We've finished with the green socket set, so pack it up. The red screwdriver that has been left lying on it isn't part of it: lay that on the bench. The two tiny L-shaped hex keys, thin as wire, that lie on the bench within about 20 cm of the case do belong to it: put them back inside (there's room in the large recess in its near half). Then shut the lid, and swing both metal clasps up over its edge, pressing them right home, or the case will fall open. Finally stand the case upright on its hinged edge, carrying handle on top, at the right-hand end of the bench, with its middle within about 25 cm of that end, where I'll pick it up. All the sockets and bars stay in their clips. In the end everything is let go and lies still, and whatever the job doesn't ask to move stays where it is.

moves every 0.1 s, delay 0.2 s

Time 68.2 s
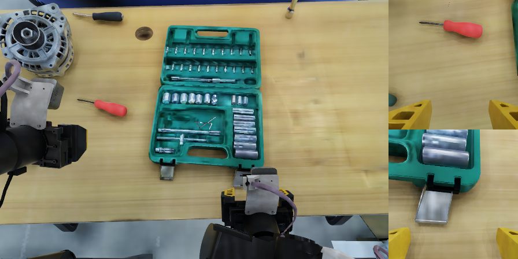C566 R524639276505568573600492500075 L437613297509585551599496490050

R493489503503500505500 L496493503501499504500
R497494502 L496493503501499504500
R498497501 L497493503501499503500
R499498501 L497493503501500503500
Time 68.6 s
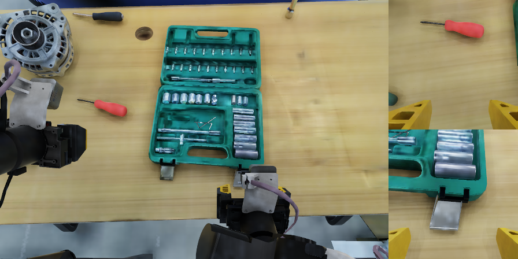C566 R522636277502566575600497499075 L436613297508585551599496490050

R499498500 L497493503501500503500
R499498500 L497493503501500503500
L497493503501500503500
R499498501 L497493503501500503500
R499498501 L497493503501500503500
L498493504501500503500
L499495503
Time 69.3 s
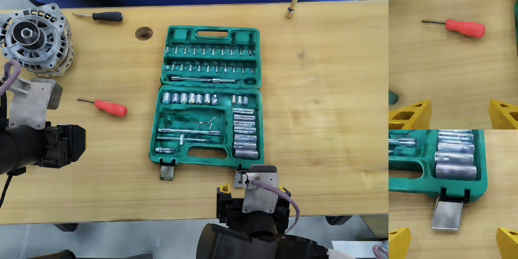C566 R522636277502566576600498499075 L436612297507586551600497491050

L499498502
hold
hold
hold
